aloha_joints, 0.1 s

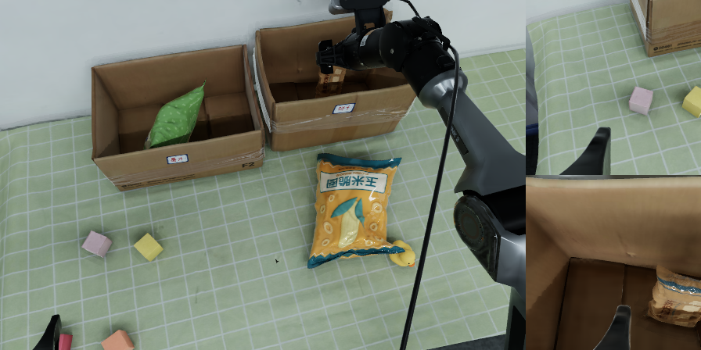R joints 7 133 -123 5 45 0, 614 -223 184, 61 13 -79, 8 -99 -10, 72. L joints -2 31 -29 0 38 7, 209 286 268, 80 -4 -60, -14 -98 -11, 89. Camera 135 4 755, 41 -7 -91, -16 -99 0
[-0.035, 0.541, -0.504, 0.003, 0.661, 0.120, 0.89, 0.125, 2.327, -2.150, 0.095, 0.787, 0.007, 0.72]

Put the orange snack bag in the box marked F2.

[-0.035, 0.541, -0.504, 0.003, 0.661, 0.120, 0.90, 0.154, 2.101, -1.790, 0.237, 0.509, -0.217, 0.72]
